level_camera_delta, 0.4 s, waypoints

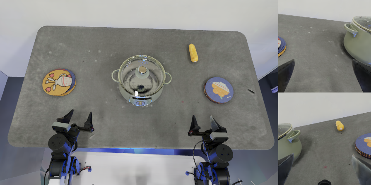R 313 784 211, -9 16 98, 96 27 5, 88. L -236 805 234, 21 24 95, 97 -17 -17, 88. Camera 944, 3 92 39, 100 -3 0

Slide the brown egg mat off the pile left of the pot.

R512505511491490497500 L494503510492488502500
